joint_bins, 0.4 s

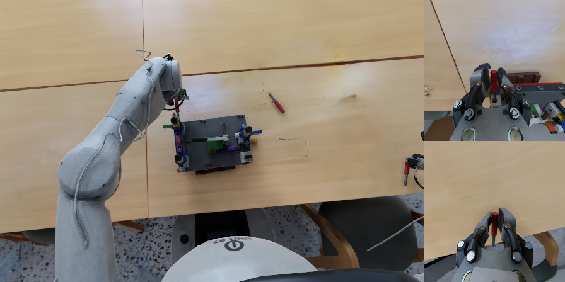R joints -18 -2 -18 -53 10 -19 30, 272 -753 46, 32 -14 -94, -28 -96 5, 13. L joints -1 -81 18 -40 -23 29 -58, 587 141 110, 17 0 -99, 4 -100 1, 14. Camera 238 32 909, 20 -2 -98, -9 -100 0

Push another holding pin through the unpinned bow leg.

132 136 131 100 104 133 126 0 128 128 128 128 128 128 128 0
